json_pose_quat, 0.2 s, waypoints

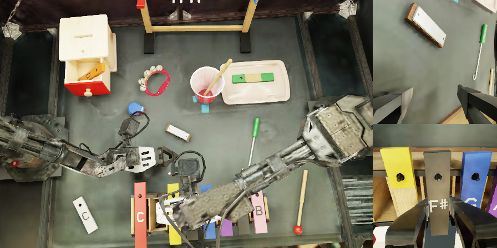R -215 6 129, 1 0 -100, 0 -100 0, 26. L -64 62 47, 16 -73 -67, -4 -68 73, 59. Camera -201 6 854, 28 0 -96, -6 -100 -1
{"right": {"position": [-0.215, 0.006, 0.129], "rotation": [0.001, -1.000, -0.002, -0.004], "gripper": 0.026}, "left": {"position": [-0.064, 0.062, 0.047], "rotation": [0.399, 0.913, 0.013, 0.083], "gripper": 0.059}}

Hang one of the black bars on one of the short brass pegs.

{"right": {"position": [-0.216, 0.008, 0.146], "rotation": [0.005, -1.000, -0.002, 0.002], "gripper": 0.000}, "left": {"rotation": [0.399, 0.913, 0.012, 0.083]}}
